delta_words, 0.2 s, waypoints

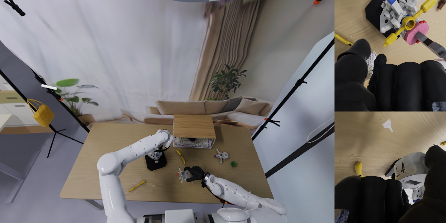R 174 1184 417, -81 56 -17, 18 -4 -98, 57, tips -16 -109 213, 0 -179 208, -20 -127 106, -7 -125 94, 13 -116 90. L 3 982 567, 15 95 -28, -17 31 94, 21, tips -14 138 205, 3 162 198, -19 130 105, -5 128 94, 12 123 87. Camera 1270, 1 74 67, 100 -1 0

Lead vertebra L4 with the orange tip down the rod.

R left 14 up 14 away 7 tipnear 3 cw 3 tipleft 8 close 17t500500500i500500500 L right 15 up 5 near 20 cw 1 tipright 10 open 3t500500500i500500500
